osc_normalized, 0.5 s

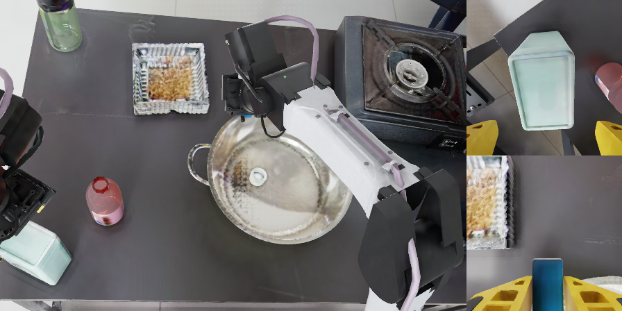R 462 -122 126, 53 1 -85, 3 -100 1, 20. L 199 217 186, -1 0 -100, 84 -54 0, 72. Camera 8 24 861, 41 -15 -90, -5 -99 14

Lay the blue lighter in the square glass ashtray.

[0.251, 0.314, -0.073, 0.007, -0.087, 0.377, 0.71, 0.000, 0.000, 0.000, 0.000, 0.000, 0.000, -0.54]
